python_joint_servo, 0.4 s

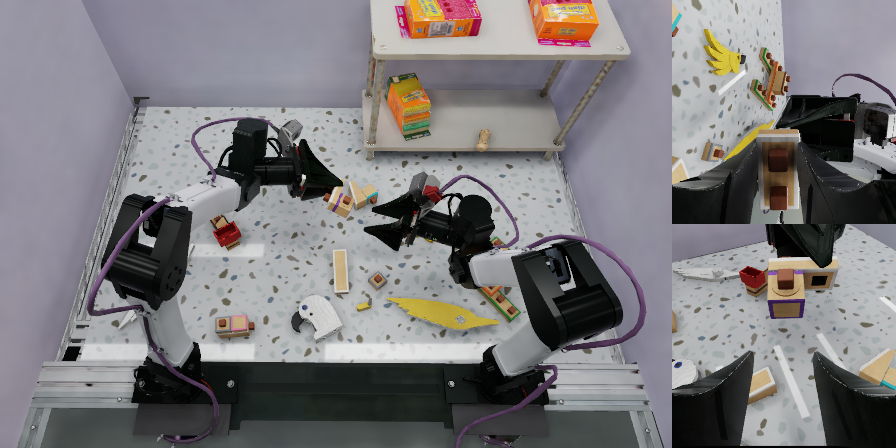R joints 19 91 26 66 -53 6, 298 -65 158, 33 94 2, 94 -33 -8, 48. L joints -19 106 65 12 54 -59, 365 15 177, 22 -93 -28, -5 -29 95, 31. Camera -170 15 961, 49 0 -87, 0 -100 1
right.servo_j([0.328, 1.581, 0.455, 1.155, -0.923, 0.100])
right.gripper.move(0.048)
left.servo_j([-0.334, 1.846, 1.141, 0.207, 0.942, -1.033])
left.gripper.move(0.031)

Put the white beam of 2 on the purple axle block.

right.servo_j([0.291, 1.552, 0.428, 1.181, -0.968, 0.112])
right.gripper.move(0.049)
left.servo_j([-0.342, 1.845, 1.154, 0.209, 0.949, -1.044])
left.gripper.move(0.000)
